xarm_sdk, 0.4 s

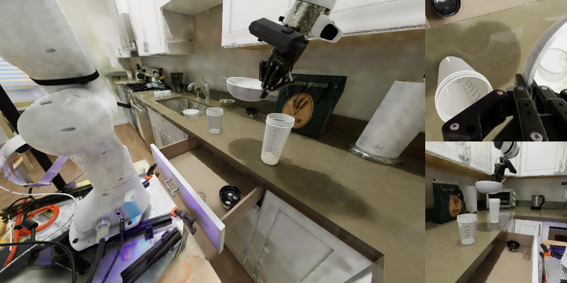R 469 -166 763, 4 37 -93, 22 90 37, 8. Camera 35 -418 855, 55 66 -51, 77 -64 0
arm.set_servo_cartesian([468.6, -166.3, 763.4, 158.2, -2.6, 167.4])
arm.set_gripper_position(79)

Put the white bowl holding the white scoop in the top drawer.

arm.set_servo_cartesian([427.6, -139.5, 715.1, 158.0, -0.3, 169.7])
arm.set_gripper_position(0)
